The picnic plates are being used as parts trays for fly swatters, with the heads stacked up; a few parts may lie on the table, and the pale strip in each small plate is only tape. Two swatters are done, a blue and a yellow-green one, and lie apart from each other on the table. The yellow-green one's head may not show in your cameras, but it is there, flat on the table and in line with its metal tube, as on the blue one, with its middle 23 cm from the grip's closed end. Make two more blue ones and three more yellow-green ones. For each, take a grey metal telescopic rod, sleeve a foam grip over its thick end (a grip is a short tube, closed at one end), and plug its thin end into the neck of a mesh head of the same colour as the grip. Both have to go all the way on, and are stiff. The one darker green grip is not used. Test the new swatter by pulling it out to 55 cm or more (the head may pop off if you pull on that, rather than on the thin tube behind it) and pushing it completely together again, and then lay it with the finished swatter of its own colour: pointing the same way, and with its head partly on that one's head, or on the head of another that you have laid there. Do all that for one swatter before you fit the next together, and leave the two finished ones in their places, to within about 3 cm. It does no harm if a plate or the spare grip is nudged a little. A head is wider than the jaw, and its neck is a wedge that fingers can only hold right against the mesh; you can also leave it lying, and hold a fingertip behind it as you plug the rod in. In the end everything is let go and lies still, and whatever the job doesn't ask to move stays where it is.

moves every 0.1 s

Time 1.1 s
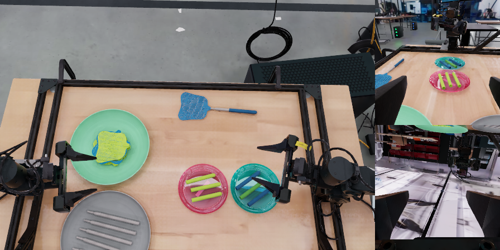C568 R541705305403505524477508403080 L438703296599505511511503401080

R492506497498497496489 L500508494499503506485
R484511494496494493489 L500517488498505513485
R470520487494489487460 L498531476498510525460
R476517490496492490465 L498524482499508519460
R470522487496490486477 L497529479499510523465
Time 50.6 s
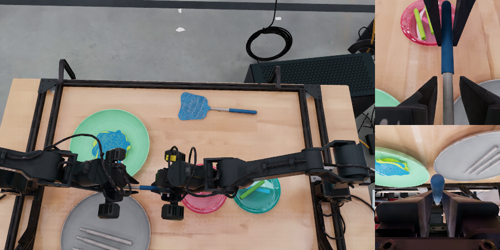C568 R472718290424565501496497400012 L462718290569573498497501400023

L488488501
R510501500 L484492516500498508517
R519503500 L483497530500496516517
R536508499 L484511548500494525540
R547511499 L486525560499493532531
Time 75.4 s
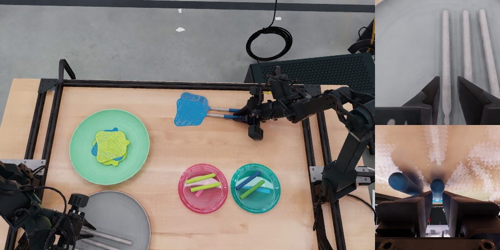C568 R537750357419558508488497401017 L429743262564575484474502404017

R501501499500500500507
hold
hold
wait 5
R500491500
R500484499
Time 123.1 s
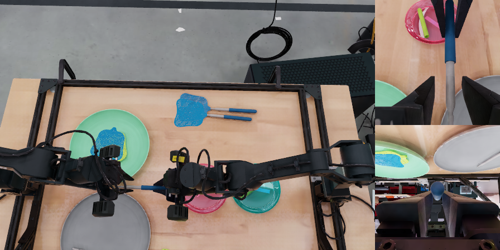C568 R475718290417555502496498400012 L458714292566575502501501400028

R529508500 L480503539497473514524
R540509500 L481517552495465519520
R548513500 L481522559492460520531
R550513499500500499490 L479523559490459520520
R550512500 L477524557486459518512
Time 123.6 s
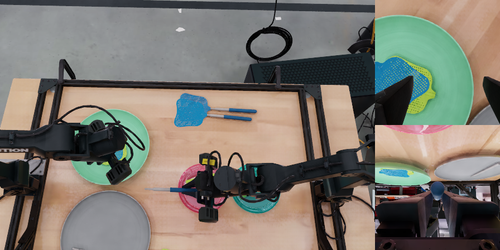C568 R496722290417555502496498400012 L449722319530593524560501420068

R550512500 L475524557483458516500
R539509499 L473524555481459513500
R528507500 L473523553480460511500
R514503500 L478525541484468507500
R505501500 L484527529488477503500
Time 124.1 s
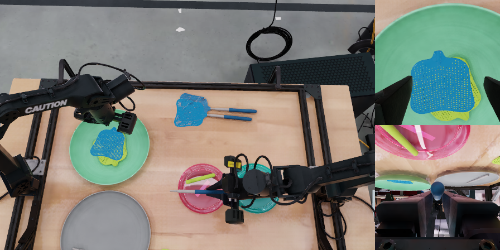C568 R511726289417555502496498400012 L437734343500600504596501473069

L493523513494489501500
L498517505497496500500
L501508500
L499503500
hold
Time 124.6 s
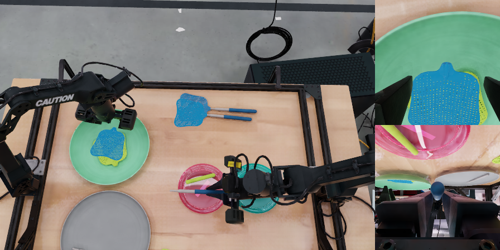C568 R511725289417555502496498400012 L436740346499600499598501480069

hold
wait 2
L500504501500500500488
L501509502500500500488
L501514502500501500471
L502518501500501500478
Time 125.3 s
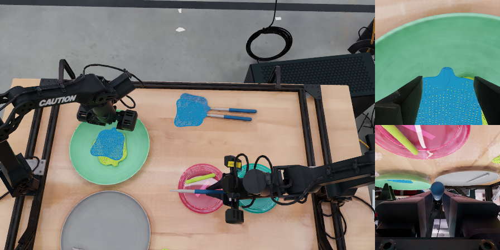C568 R511725289417555502496498400012 L436744346499600500598501479044

L501516501500501500487
L500513500
L501509500
L501506500
L500502500
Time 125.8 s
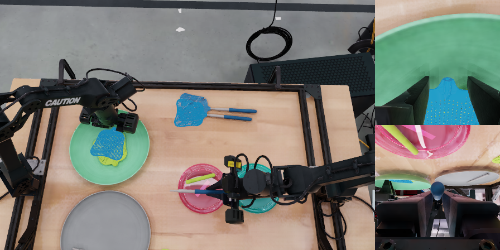C568 R511725289417555502496498400012 L437749346499600500598501479037

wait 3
L500501499
hold
L499500498
L499501497
L499501497500500500493
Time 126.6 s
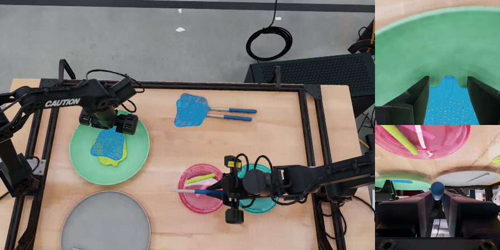C568 R511725289417555502496498400012 L436749345499600499598501478035

L500500498500500500493
L500500498500500500491
L500500497500499500495
L500500497500500500494
L500500498500500500494
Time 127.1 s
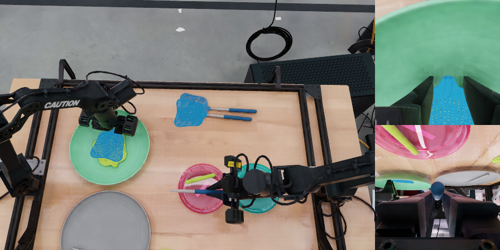C568 R511725289417555502496498400012 L436749344499600499598501479029

L500500499500500500495
L500500499500500500505
hold
hold
hold
hold
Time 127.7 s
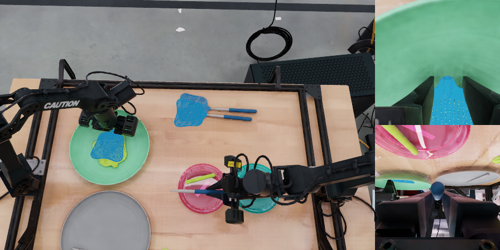C568 R511725289417555502496498400012 L436749344499600499598501478028

L499500499500500500514
hold
hold
L500500499500500500494
L500499498500500500489
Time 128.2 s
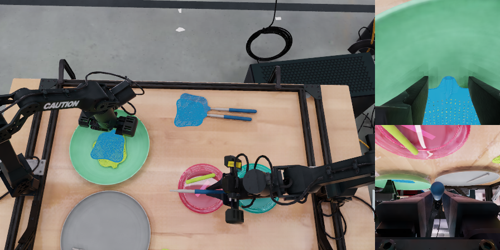C568 R511725289417555502496498400012 L436749344499600500598501478036

L499500498500500500491
L499500498500500500492
L499500497500500500495
L499500498500500500495
L499500498500500500495
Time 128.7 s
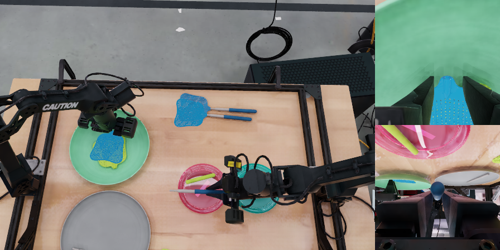C568 R510725289417555502496498400012 L436749343499600499598501478028

hold
L500500499500500500506
hold
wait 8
L500500499500500500514
hold
